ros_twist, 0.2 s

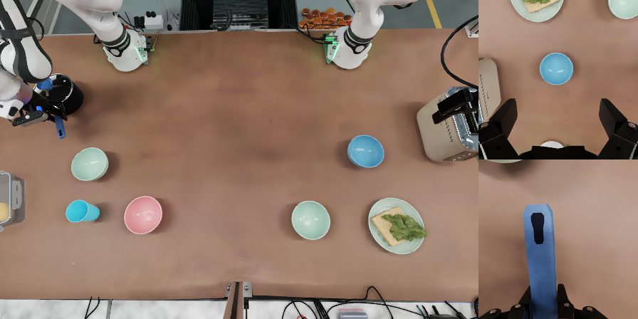R 364 -712 88, -4 1 -100, 41 -91 -3, 28. L 573 498 460, -2 1 -100, 3 -100 -1, 89. Camera 827 26 940, -32 -1 -95, 0 100 -1

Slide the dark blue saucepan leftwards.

right_twist: {linear: {x: -0.021, y: 0.128, z: -0.001}, angular: {x: 0.02, y: 0.00, z: 0.19}}
right_gripper: {position: 0.000}
left_twist: {linear: {x: 0.000, y: 0.000, z: 0.000}, angular: {x: 0.00, y: 0.00, z: 0.00}}
left_gripper: {position: 0.089}
